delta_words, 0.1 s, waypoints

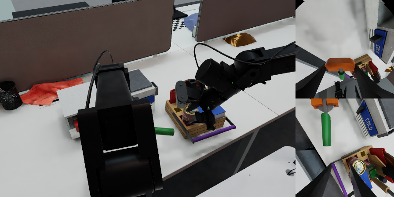R 139 487 484, -46 87 19, 1 -21 98, 45. L -42 502 444, 21 95 23, 3 -25 97, 69. Camera 631, 0 65 76, 100 0 0

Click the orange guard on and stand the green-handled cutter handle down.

R right 61 up 4 away 12 tipnear 4 cw 24 tipleft 10 open 1 L right 1 up 15 away 6 tipaway 14 cw 21 tipleft 9 close 41
